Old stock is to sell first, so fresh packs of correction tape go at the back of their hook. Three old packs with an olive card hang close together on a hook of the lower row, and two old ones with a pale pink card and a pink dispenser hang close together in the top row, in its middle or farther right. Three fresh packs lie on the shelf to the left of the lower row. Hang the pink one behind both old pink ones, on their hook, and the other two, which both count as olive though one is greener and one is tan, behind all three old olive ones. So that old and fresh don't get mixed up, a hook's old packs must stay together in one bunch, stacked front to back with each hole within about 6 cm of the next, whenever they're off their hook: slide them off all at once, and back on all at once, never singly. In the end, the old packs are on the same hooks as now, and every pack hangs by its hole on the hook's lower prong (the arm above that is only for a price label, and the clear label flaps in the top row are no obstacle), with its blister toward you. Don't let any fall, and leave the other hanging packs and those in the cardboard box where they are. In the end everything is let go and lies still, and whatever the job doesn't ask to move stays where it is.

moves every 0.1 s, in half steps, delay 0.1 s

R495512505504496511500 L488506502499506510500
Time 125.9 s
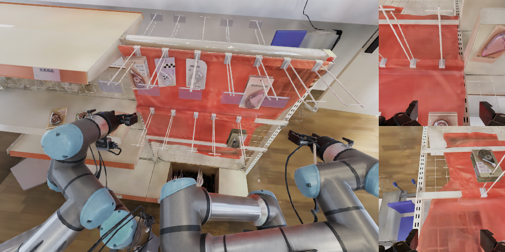C550 R622630353507553584401496511087 L443625371512554583401502513087

R490524511507494523500 L477510503497510522500
R485544520515488547500 L452520507492522539500
R480560525521482564500 L434526510490532555500
R477570529527480579500 L415530514488540565500
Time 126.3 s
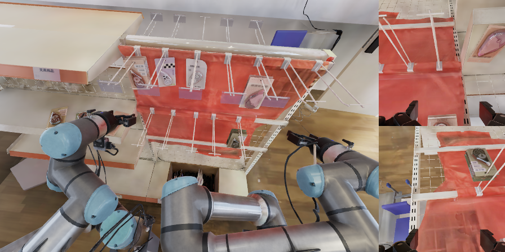C550 R620632354500552586401487508087 L441627371511556582402494517087

R477574531531478588500 L402532518487548571500
R475572531535478592500 L392534520487554573500
R475570531537478592500 L385536523487556573500
R471568534536482594500 L379538524487560573495
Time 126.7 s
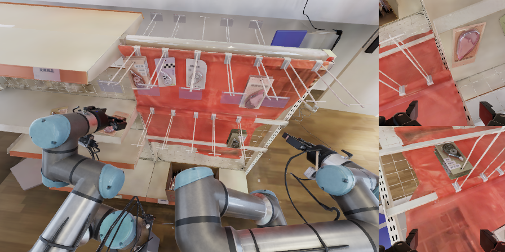C550 R617641357476537590412454495087 L430631373509563577412468536087

R468566538536486594500 L373540524487562573495
R462572549528494597500 L369540525487564573494
R459580561518498598500 L365542524485566573490
R450598577496506596500 L363542526485566573500
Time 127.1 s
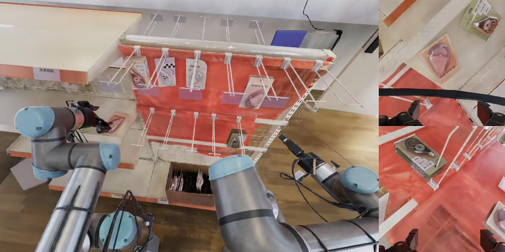C550 R614649362460510591437425480087 L415636376507570571438447558083

R444616591476508593500 L361542526485568573500
R442624601457510587500 L357542525485568571500
R444626605443510581500 L354542527485570571500
R449626598432504575500 L354542527485570571500
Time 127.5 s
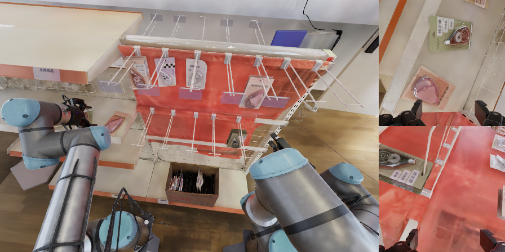C550 R608661373461499592471405486087 L398641379503576565475438574077

R454626588423498567500 L352542526486570569500
R458624566420488561495 L353542525486570569500
R460622551420480559495 L351542524486572569500
R467612531425472557495 L351542524486572569500
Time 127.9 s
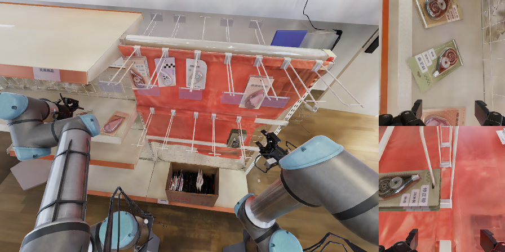C550 R603676384460514590501401515087 L381646382499580560516441579077

R475604520431466556490 L349542524486572569500
R486594514437462559500 L349542526486572569500
R497586510440458564500 L347542526486572569500
R505580507443456568500 L347542526486572569500
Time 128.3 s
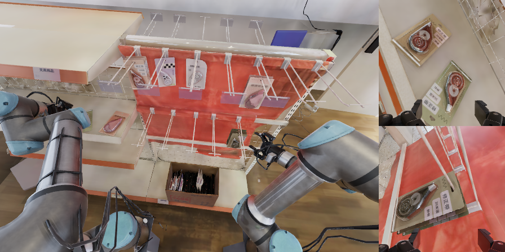C550 R599689387444528578519413545081 L363651385493583556554456572077

R512578504445456571500 L347540526486572569500
R514572498447454573500 L355538525484566564500
R513568494447452573500 L365536522485562560500
R512562490447450573500 L390530518489550549500
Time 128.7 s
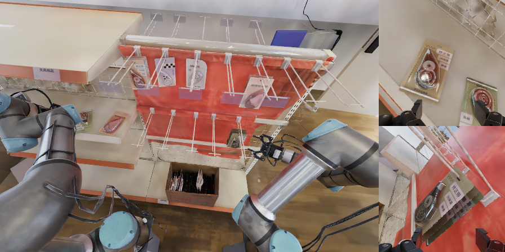C550 R600698387423525559531434569077 L345656388486583554582480553077

R510554487447448571500 L413524513490540539500
R511548494447446571500 L442516510494526525500
R514544500447446571500 L463508505496516516500
R517540509450448565500 L479504503499508510500
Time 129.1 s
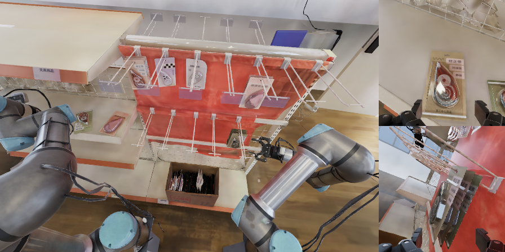C550 R601705386407511536530462587077 L334659390481582554593497537077

R520538517452452562500 L490502502499504506500
R517532519462462551500 L494500501
R515526520470470540500
R512518514480480527500
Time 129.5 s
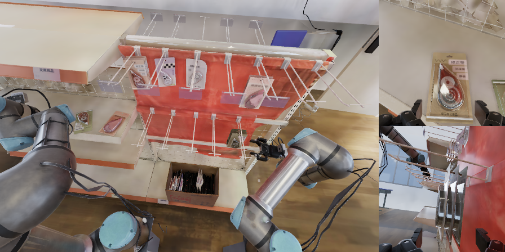C550 R603710387402491517518487597077 L332659390480582554594500535077

R507512509487488516500
R503508505495494509500
R502504502497496504500
hold
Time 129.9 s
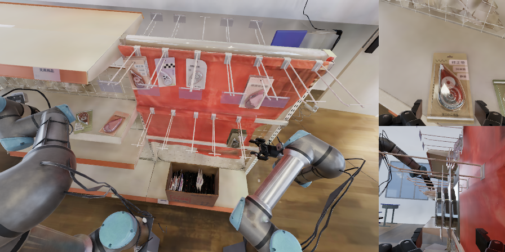C550 R604711388402483511513494599077 L332659390480582554594501535077

hold
hold
hold
hold
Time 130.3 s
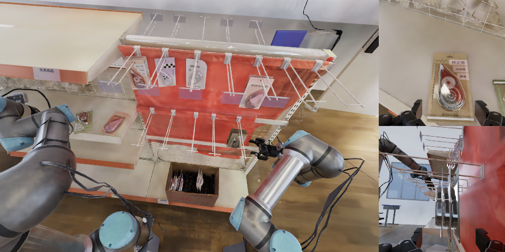C550 R604712389402483511512495599077 L332659390480582554594500535077

hold
R486498502 L500506510500502498500
R471496504 L499510518500504498500
R440492507 L495522534500506500500
R416486510 L493534544500508500500
R395480511 L491542547500508500500
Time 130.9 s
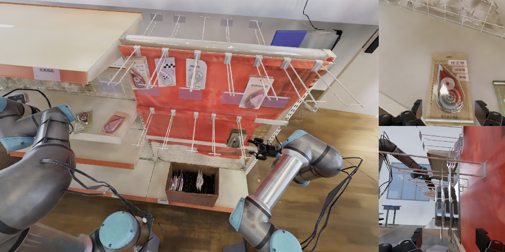C550 R601712389402483510511495599077 L332661392481582554594500534077

R381478513 L491546545
R391478512 L492542537
R405482510 L494534529
R430486508 L495524519500502500462
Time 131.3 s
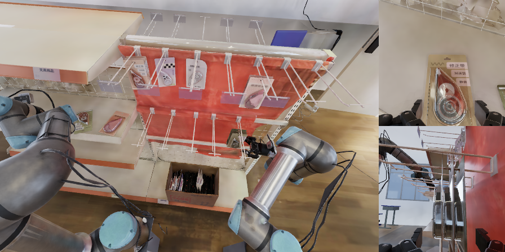C550 R588710390402483510511495599077 L331666397482582554595500532077

R451490505 L498514514500500500462
R471492504 L499508508500500500462
R484494502 L499504506
R492496501500502500460 L499502504500500502475
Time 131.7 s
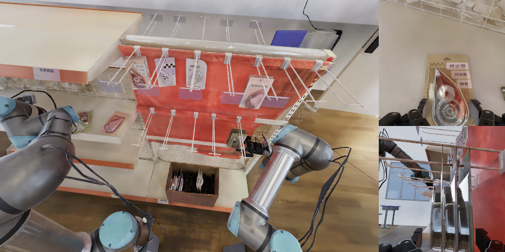C550 R581708391402483510511495599077 L330668398483582554595499531057

R496496499500502500460 L500500502500500502490
R498496500500502500460 L500486498500500502490
L503472494500500500490
R500498500502500500468 L507448483
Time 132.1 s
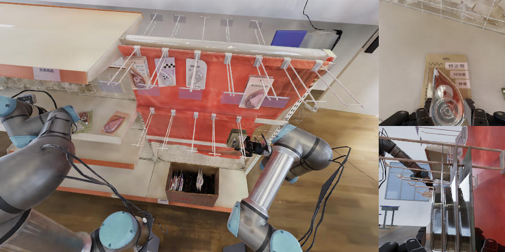C550 R580708391402483511512495599061 L330668399482582554595500531050

R500498500502500500482 L510426475
R500500500500500500486 L508436477
R500500500500500500486 L505452481
R500500500500500500486 L502470486
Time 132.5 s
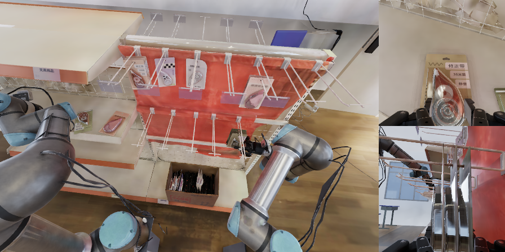C550 R580708391402483511512495599049 L331662397482582554595500531050

L501482492
L501490496
hold
hold
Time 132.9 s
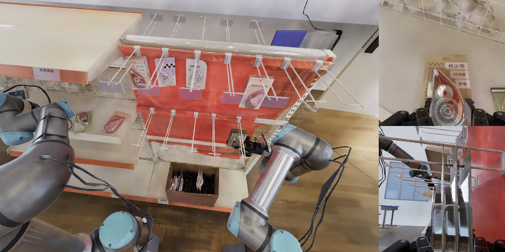C550 R580708391402483511512495599049 L331658395482582554595500531050

L500504502
L500506502
L500506502
L500506502
L500506500
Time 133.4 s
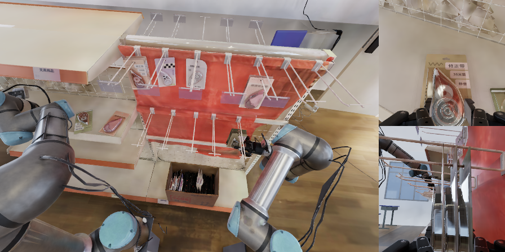C550 R580708391402483511512495599049 L331658395482582555595500531050

L500506500
hold
hold
hold
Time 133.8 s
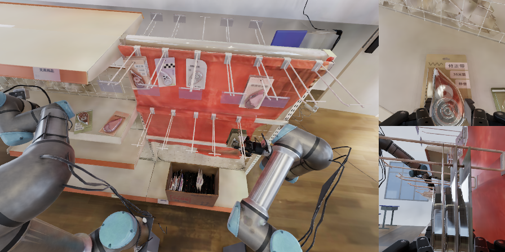C550 R580708391402483511512495599049 L331659395482582554595500531050

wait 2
R501500496
R499498492
R497498477
R496496461
R493494436 L528494500500502500490
R490492418 L557492500500506500490
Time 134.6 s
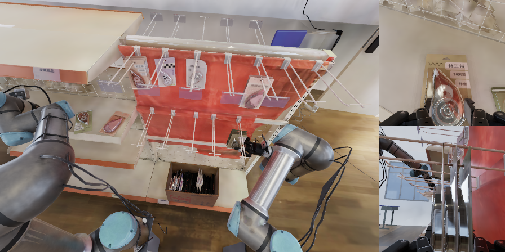C550 R580708389402483511512495599049 L331659395482582554595500531050

R488492401 L612486495500510498490
R488492391 L655482491502514498490
R488492393 L688478484503518496490
R489492397 L710476477503520494490
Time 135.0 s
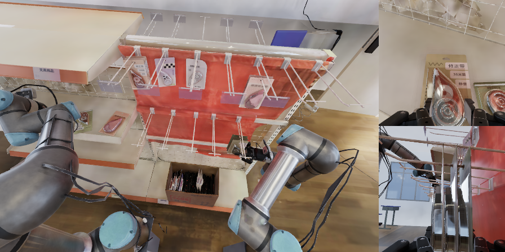C550 R579707378402483511512495599049 L343657395485582555596499528050

R489494411 L719474470503520494490
R491494424 L724472465503522492490
R492494434494500501490 L726472463503522492490
R493494440490500500490 L726472461505522493490
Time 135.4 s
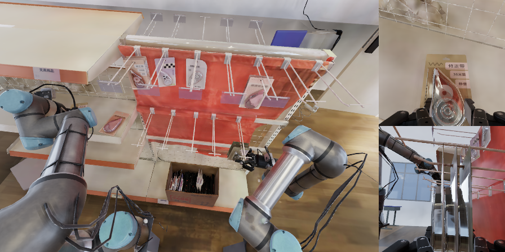C550 R578707367402483511512495599049 L369654392491582557598497520050

R491494438479500503490 L726476461505522493490
R492492434471500504490 L726478461505522493490
R492490430465500505490 L726484461507522495490
R491486428461500504490 L726488463507522495490
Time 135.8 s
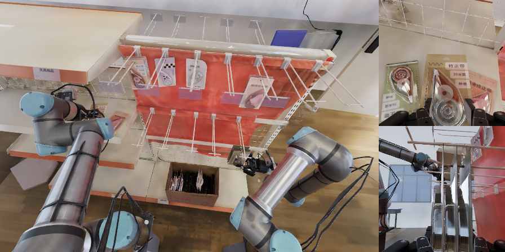C550 R577706359402483512512502599049 L396650388499581559599493510050

R491482428459500504490 L726494463509522497490
R490480430459500504490 L726498465510522498490
R491480436467500503490 L726502463514522498490
R492480444475500502490 L726504463516522498490
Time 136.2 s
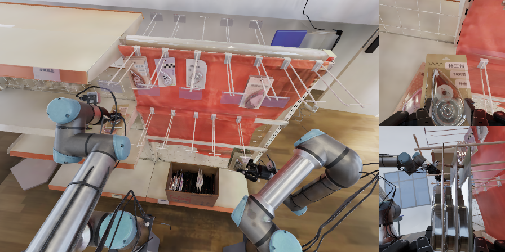C550 R576704351403483515512519597049 L424649384506579562600492501050

R495484455488500502490 L725502457519522495490
R495486465500500500490 L724502451521524493490
R498490475512500500490 L721498442524526491490
R498494484521500497490 L720496436526528488490
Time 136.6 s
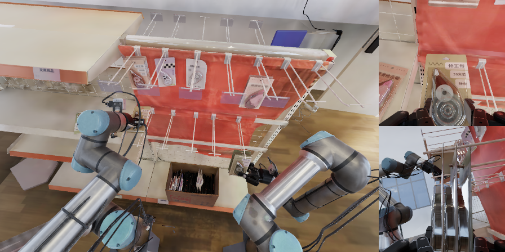C550 R575702345403483516512525596049 L451649379513574566599491491050

R498496488527500496490 L717496427528530486490
R498498490531500497490 L716494421529532484490
R498498486525500498490 L717496417531532484490
R497496481518500499490 L715498415531532482490
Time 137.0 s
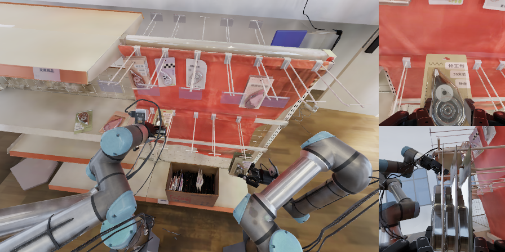C550 R575702343403483515512516598049 L478649371524565572597488478050

R499518480512500498490 L715500413533530483490
R501542478507502497490 L715502413535526483490
R516594476503510490490 L716508409539522484490
R528638476502518486490 L714512405543518484490
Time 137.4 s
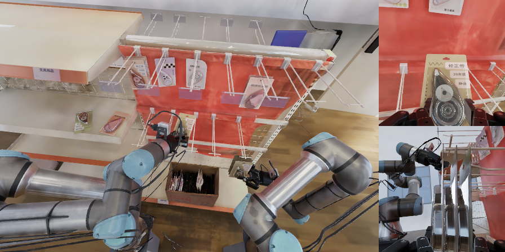C550 R575704341402483514513509599049 L504649361537553576592486464050

R562652491498536486490 L711520398549514483490
R592650508494552489490 L706526393553510482490
R636616512495564491490 L691538389558506478490
R669584509499574494490 L677550387562504477490
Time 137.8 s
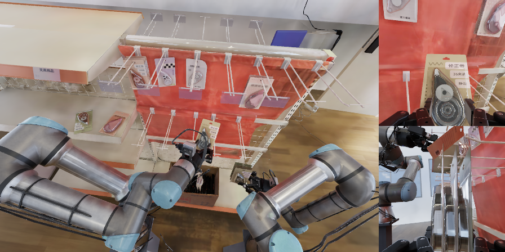C550 R581720340404489526526508596049 L530651350545535582589488457050

R697554495502574498490 L650562391562500475490
R715536482506574503490 L629572398563498473490
R711526471507568505490 L604588410558496474490
R700520463507562505490 L589598420556496476490
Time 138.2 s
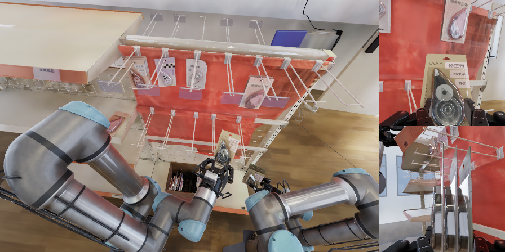C550 R604729340417490554554508584049 L550658338547508588588491454050

R665516466507550505490 L577624435549492481490
R630512469505540505490 L571646446545490484490
R586508478504526503490 L564672463538486491490
R553504486504516503490 L560694477531486497490
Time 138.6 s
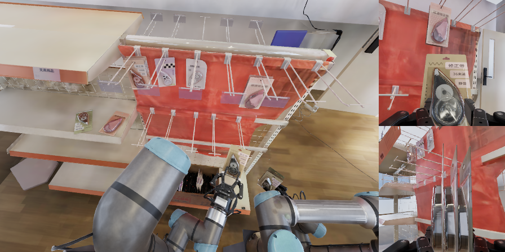C550 R625731336431486571571507570049 L561671329544485588589493454050

R527502492502510500490 L550694503522486499490
R515500496 L541690526516486500490
R506500499 L525654550510490501490
L514620569506492501490
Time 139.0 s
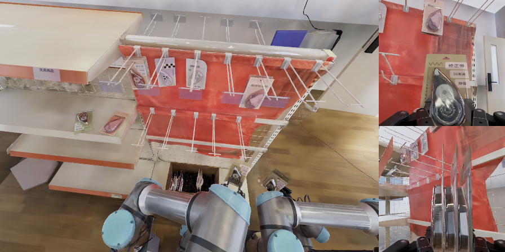C550 R629731335435485574574506567049 L568694328539475589591497459050

L504582569504496501490
L499556563
L497534544
L498520528
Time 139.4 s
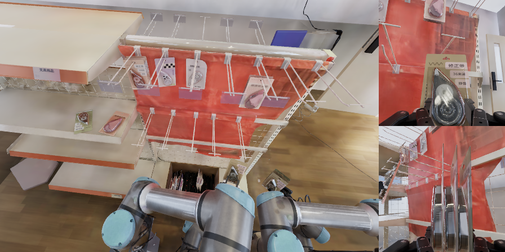C550 R630731335435485575575506566049 L569705335537473589592498461050

L498510516
L499502508
L499500504
hold
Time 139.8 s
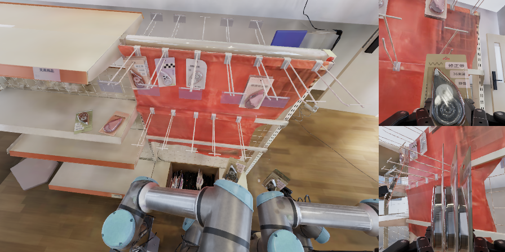C550 R630731335435485575575506566049 L569707338537473589592498461050

hold
hold
hold
L508486503
L518474505
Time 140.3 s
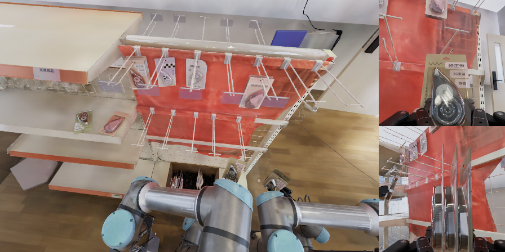C550 R630731335435485575575506566049 L569707338537473589592498461050

L529458510
L536448514
L534452513
L528460512
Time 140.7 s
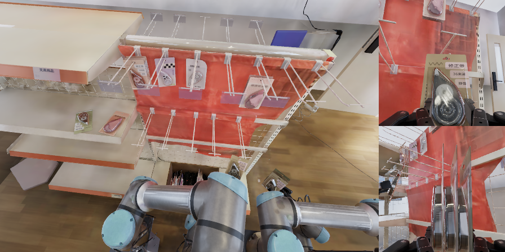C550 R630731335435485575575506566049 L571703339537473589592498461050

L519474511
L511486510
L506496513
L506502517
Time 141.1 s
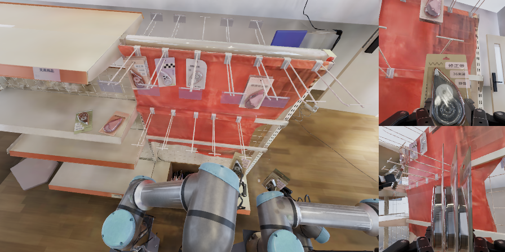C550 R630731335435485575575506566049 L574699341537473589592498461050

L505508523
L506512529
L505510523
L504508517
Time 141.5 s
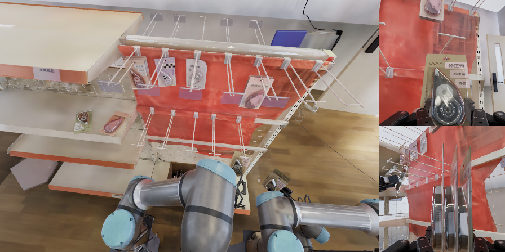C550 R630731335435485575575506566049 L574700343537473589592498461050

L503504509
L501502504
hold
hold
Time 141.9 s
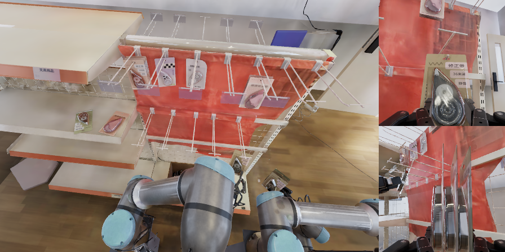C550 R630731335435485575575506566049 L575700345537473589592498461050

hold
L501504508
L502508516
L503510531502496500490
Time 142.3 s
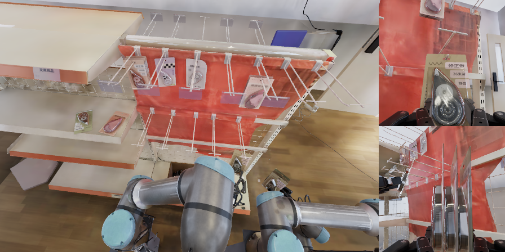C550 R630731335435485575575506566049 L575701345537473589592498461050

L506512541502494500490
L512512569508488499490
L516514593512482500490
L521514614514476498490
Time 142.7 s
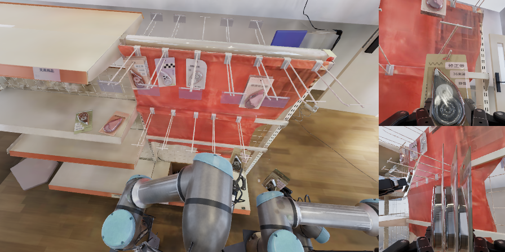C550 R630731335435485575575506566049 L576702350535472589593498463050

L524514627517472496490
L525516633517470496490
L524516637519470497490
L524516639519470497490
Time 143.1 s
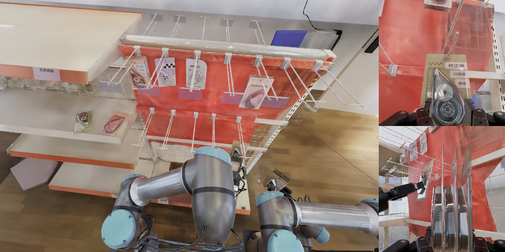C550 R630731335435485575575506566049 L579703365524466591596499474050

L523514641519470495490
L519514614515476496490
L513512589510484498490
L508510558506490499522
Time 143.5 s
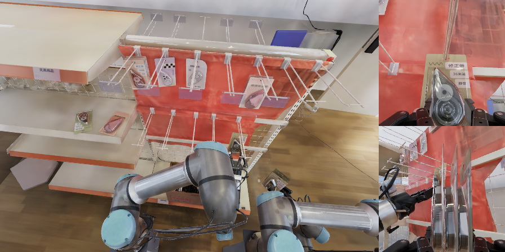C550 R630731335435485575575506566049 L582704381513458590599498485050

L503506533502496500522
L502506516500498500522
L501504508500500500522
L498512475500500500514
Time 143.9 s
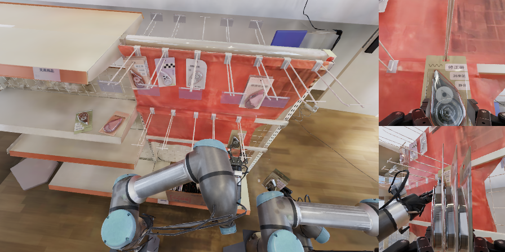C550 R630731335435485575575506566049 L582705386510457590599498488065

L494518448
L487508399491504503500
L479496357485508504500
L462462337467516507500
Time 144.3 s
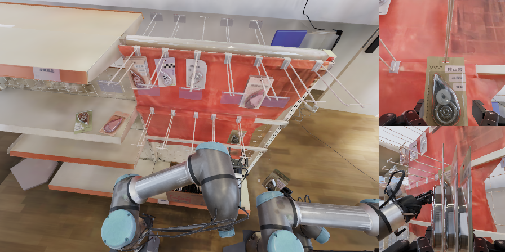C550 R630731335435485575575506566049 L582706380510458590599498488071

L449428327452524511500
L430402330439528513500
L414388333431532516500
L397384347427528515500
